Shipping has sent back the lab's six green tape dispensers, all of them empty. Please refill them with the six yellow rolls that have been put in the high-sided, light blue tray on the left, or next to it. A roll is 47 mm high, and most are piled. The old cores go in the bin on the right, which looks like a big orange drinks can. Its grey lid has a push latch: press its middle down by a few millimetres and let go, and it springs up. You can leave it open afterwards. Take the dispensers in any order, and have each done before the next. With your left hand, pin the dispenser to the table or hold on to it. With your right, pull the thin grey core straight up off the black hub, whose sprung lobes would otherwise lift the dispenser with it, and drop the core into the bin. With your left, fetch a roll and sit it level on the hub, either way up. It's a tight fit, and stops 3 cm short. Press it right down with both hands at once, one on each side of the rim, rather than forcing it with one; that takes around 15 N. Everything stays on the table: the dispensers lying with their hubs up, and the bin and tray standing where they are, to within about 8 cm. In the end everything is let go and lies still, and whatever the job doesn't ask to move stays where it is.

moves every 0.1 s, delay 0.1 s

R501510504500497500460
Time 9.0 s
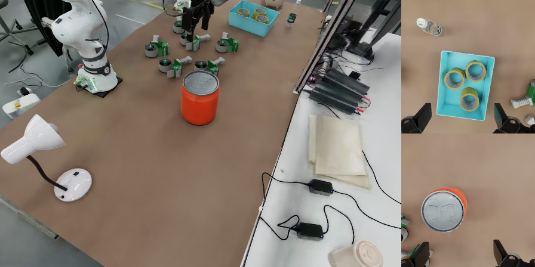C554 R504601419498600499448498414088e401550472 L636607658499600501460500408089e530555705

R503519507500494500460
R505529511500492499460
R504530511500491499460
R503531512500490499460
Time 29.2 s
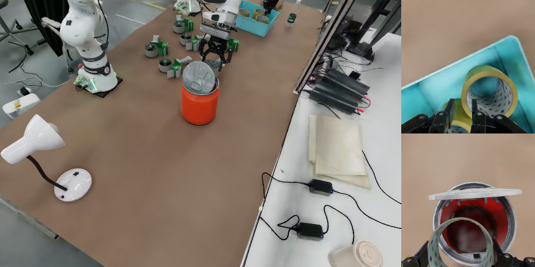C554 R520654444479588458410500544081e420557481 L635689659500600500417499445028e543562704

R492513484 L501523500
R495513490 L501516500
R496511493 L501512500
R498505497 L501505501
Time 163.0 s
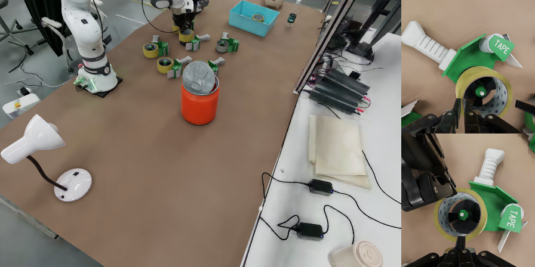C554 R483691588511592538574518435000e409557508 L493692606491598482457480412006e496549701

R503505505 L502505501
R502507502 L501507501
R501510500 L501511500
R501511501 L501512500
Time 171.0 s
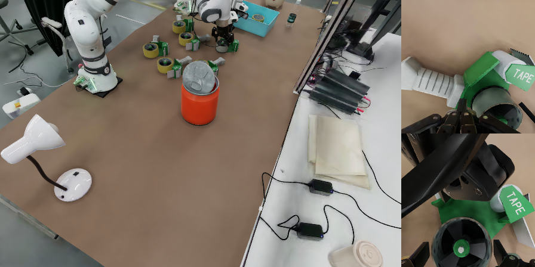C554 R551709584515595528587500450088e445595518 L556704601486597479533484407000e525558686

R501507501 L498502502
R501504501 L498502502
L498502502
L498502502
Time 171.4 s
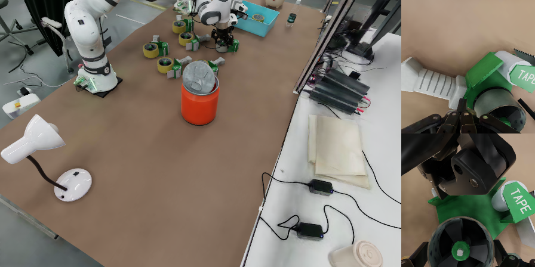C554 R551711584516595528587500450088e446597518 L555706602486597479533484407000e525558686

R501500501500499499469 L498503502
R501501501500499499469 L498503501
R501501501500500500472 L498503502
R500502500500500500477 L497504502
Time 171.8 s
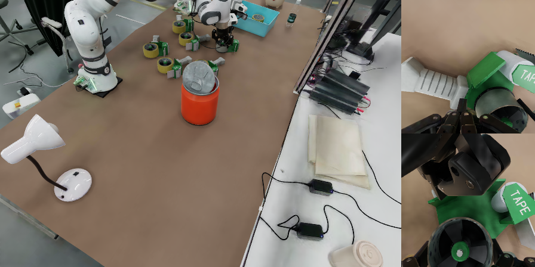C554 R551711584516595528587500451081e446597518 L555706602486597479533484407000e525558686

R500498500500500500477 L497504502
R500494500500500500477 L498504502
R500487500 L497504502
R500480500 L497504502
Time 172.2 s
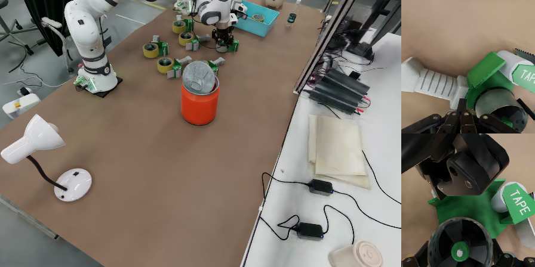C554 R551711584516595528587500451081e446596518 L555706602486597478533484407000e525558686

R500471500 L498504502
R500469501 L498504502
R500470501 L499502501
R500474500 L499501500
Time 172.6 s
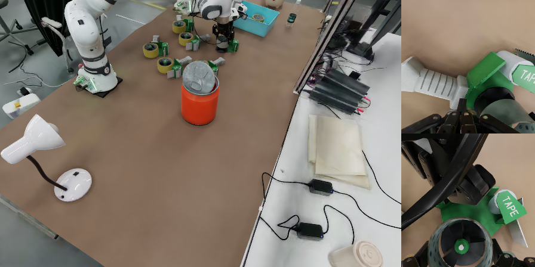C554 R551701584516595528587500451081e444592517 L555706602486597478533484407000e525558686

R498484498 L500500499
R499486498 L502488503
R499484498 L504477507
R498487498 L502480507
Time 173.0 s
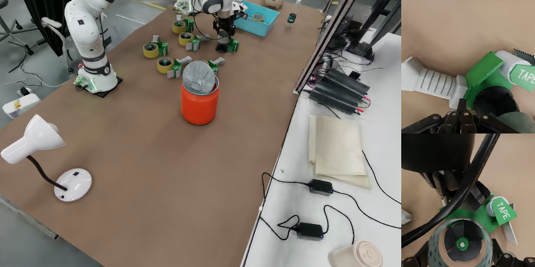C554 R552694585516594529587500451081e443589516 L555703602486597478533484407000e524558686

R498495498 L499494505
R499501498 L499505501
hold
R500498499 L500498499
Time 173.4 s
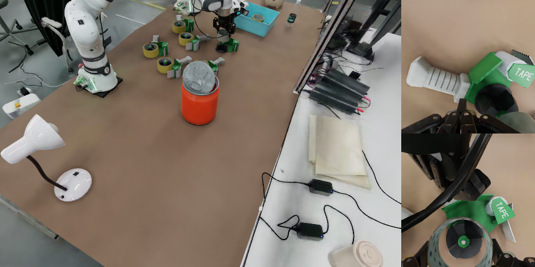C554 R551693584516595528587500451081e442588515 L556700604486597479533484407000e522556689

R500498499
hold
hold
hold
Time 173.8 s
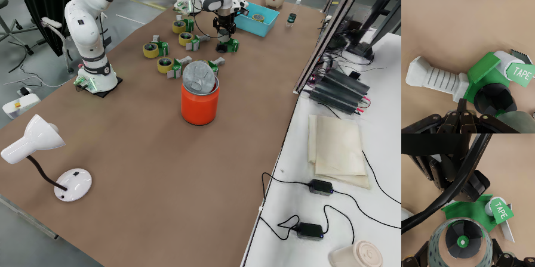C554 R551692584516595528587500451081e442587515 L556700604486597478533484407000e521555690

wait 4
R498497492500506502490 L504492506
R495495484499511504490 L508485513
R493491476499514506490 L514481522501498501500
R492491476499516507490 L516483525502497501500
R492492474498516506490 L519489526502497500514
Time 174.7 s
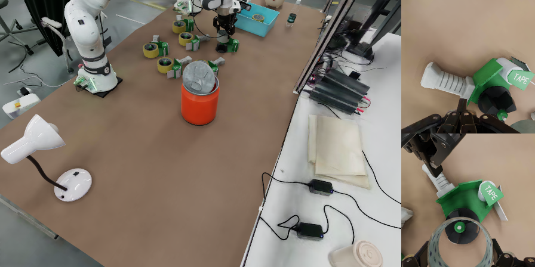C554 R549690577514596524577505436081e440583514 L560694610486597479535485408000e518553695

R492492475498516506490 L519492527503497499507
R491491475498517506490 L520495528503497499525
R492491474498517506490 L521494528503496499516
R492492475497517505490 L521494527503496500517
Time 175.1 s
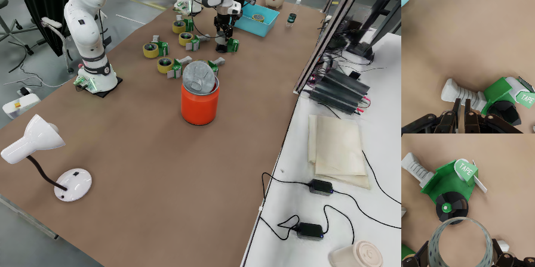C554 R546686565510598518557509419081e436578512 L569691621488598481539487409016e516551700

R492492476497517504490 L520494528503496500508
R492492475497516504490 L520494527503496499500
R492491474497517504490 L520494528503496499500
R492491474497517504490 L519495528504496499500
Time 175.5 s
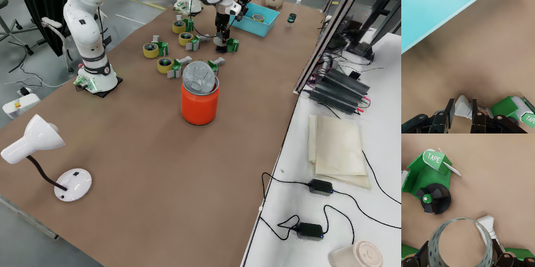C554 R543682554508599512533509406081e433573510 L578688632490598484545490411028e514550704

R492492476497517504490 L521495528503496500500
R491492475497517504490 L521496527503496499500
R493492474496517503490 L521497528503496499500
R492491475496517502490 L521499528503496499500
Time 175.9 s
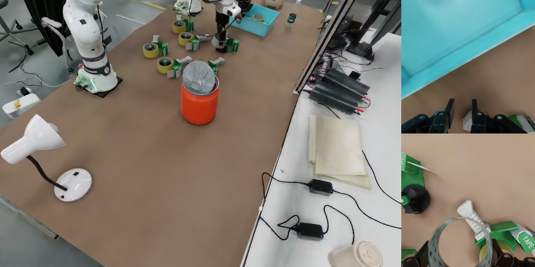C554 R540679543504600506507506400081e430569508 L586686644492599487550493414028e514549707

R492492476496516502490 L521500528503496500500
R492492475496517503490 L522501528503496499500
R492491474496517503490 L522502527503497499500
R493491475496517502490 L522504527503496499500
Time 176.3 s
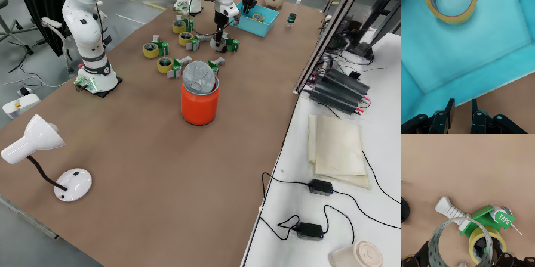C554 R536675532501600499480500402081e427566506 L595686656494599491555495417028e516549708

R492491475495517501490 L522505527503496499500
R492492475495516501490 L522506527503496499500
R492492476495517501490 L522506527503496499500
R493491475495517500490 L522506527503496499500
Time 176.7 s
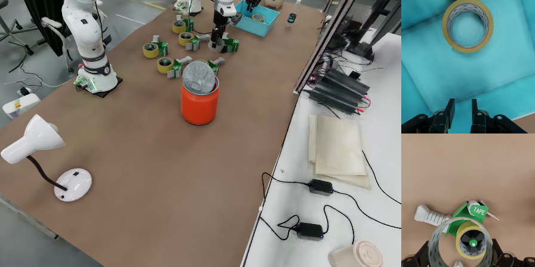C554 R533671521498600493455493411081e424563504 L604688667496600494560497420028e519550709

R493491475495516500490 L522506527503496499500
R492492476495517500490 L521506525502496499500
R492492475495517500490 L520506523502496499500
R493492475495516500490 L518505521502497499500
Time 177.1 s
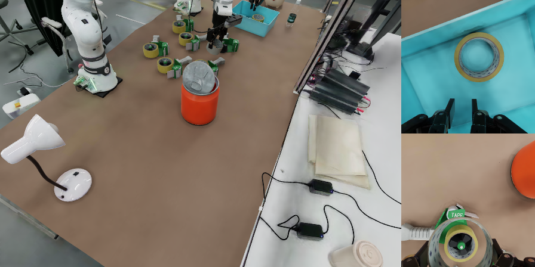C554 R530667509495599487433486427081e421561502 L612690678498600497565499424028e524552709

R492491475495516499490 L516504519502498499500
R492491475494517499490 L513503516502498499500
R492491476494517499490 L512504514
R493491476494516499490 L510504510502498499500
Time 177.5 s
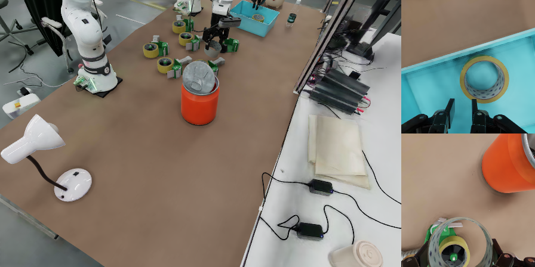C554 R526664498491598480416482448081e419559500 L618691686499600499568500426028e527553710

R494491475494516498490 L508503509
R492491475494516498490 L504501505
R492491475493516498490 L502501502
R493491475493516497490
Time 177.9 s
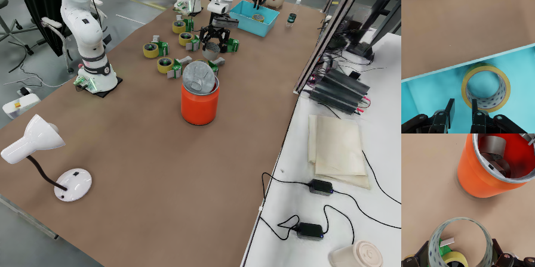C554 R523660487488596474406481473081e417558498 L620692689500600500569500428028e529553710

R493492476493516497490
R492492475494516497490
R493492475493516497490
R494493475493515496490
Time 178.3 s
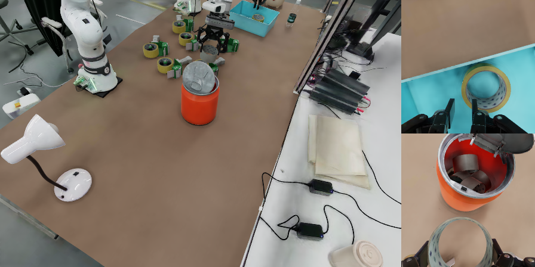C554 R520656476485594468401484500081e415556495 L620692689500600500569500428028e529553710

R493494477493515496490
R493495478493514496490
R494495480494512497490
R497498489497507498490
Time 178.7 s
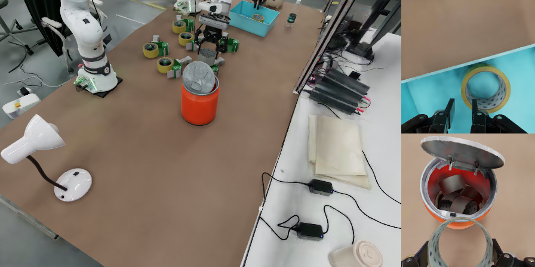C554 R517653465482591462403490523081e414555494 L621692689500600500569500427028e529554710

R498499491497506498490
R498498490496507497490
R498498490497505498490
R498498493498504498490
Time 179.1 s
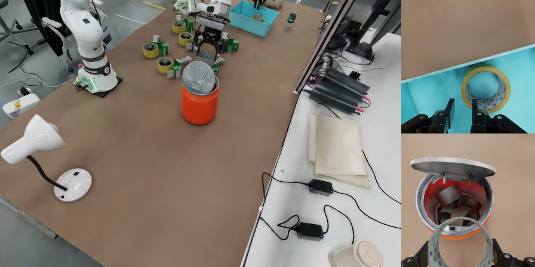C554 R515653461481590460406495534081e414555493 L621692689500600500569500428028e529554710

R499499493498504498490
R498500494498504499490
R500500496498502499490
R500499495498502499490
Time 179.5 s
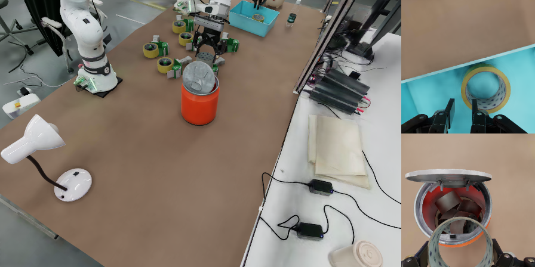C554 R514652458480589459408498540081e413555492 L621692689500600500569500428028e529554710

R499499495498503499490
R499500496
hold
hold
